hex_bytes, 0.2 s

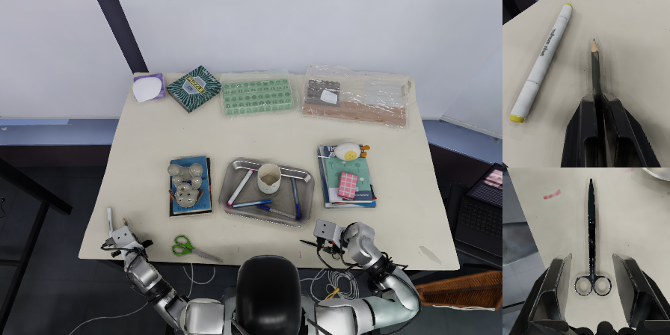R 209 997 246, -34 93 10, 34 3 94, 34. L -411 1033 284, -41 59 70, 86 0 51, 7. Camera 1052, -2 89 45, 100 2 0

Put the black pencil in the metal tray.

7CE7F08747F68007FA9438E18357928218A383BF93
